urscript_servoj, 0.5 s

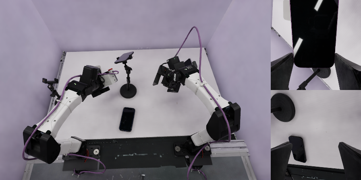R joints 21 85 75 -50 -2 42, 313 -152 175, 45 22 -87, -27 -89 -37, 86. L joints -23 72 63 -38 -8 50, 328 224 198, 67 -11 -73, -71 -39 -59, 71. Camera -185 7 963, 52 -1 -85, -3 -100 -1
servoj([0.3724, 1.4912, 1.3151, -0.8791, -0.0430, 0.7370]) # right
rq_move(2) # right
servoj([-0.3945, 1.2575, 1.0981, -0.6695, -0.1471, 0.8712]) # left
rq_move(45) # left

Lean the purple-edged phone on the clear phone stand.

servoj([0.3571, 1.5451, 1.2957, -0.8893, 0.1407, 0.5614]) # right
rq_move(0) # right
servoj([-0.0988, 1.4303, 1.1984, -0.5694, 0.3064, 1.2023]) # left
rq_move(165) # left
